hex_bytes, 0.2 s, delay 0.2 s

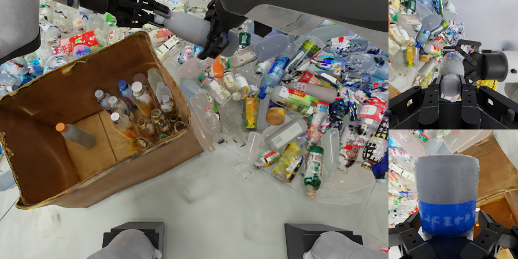R 12 478 378, -51 86 2, -5 -1 -100, 85. L -85 400 385, 87 49 -1, 49 -87 -1, 25. Camera 938, -1 96 29, 100 1 0

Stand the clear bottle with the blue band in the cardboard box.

7FB7FE8018008008000058067FE7FF800800800FFE
